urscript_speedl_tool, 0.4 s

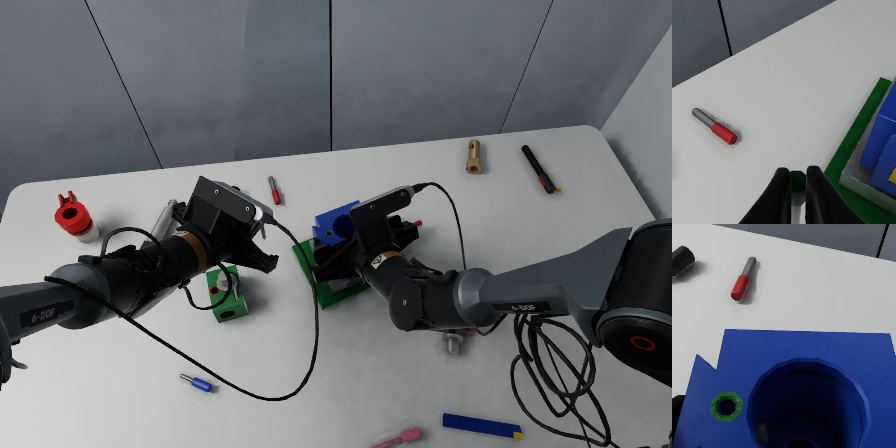R 15 609 387, -38 53 76, 89 -1 45, 87. L -117 561 381, 45 52 72, 85 1 -53, 9. Camera 710, 0 83 55, 100 0 0

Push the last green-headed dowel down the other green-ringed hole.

speedl(in_tool([-0.016, -0.002, 0.007, 0.00, -0.02, -0.02]), a=5) # right
rq_move(136) # right
speedl(in_tool([0.000, 0.000, 0.000, 0.00, 0.00, 0.00]), a=5) # left
rq_move(255) # left
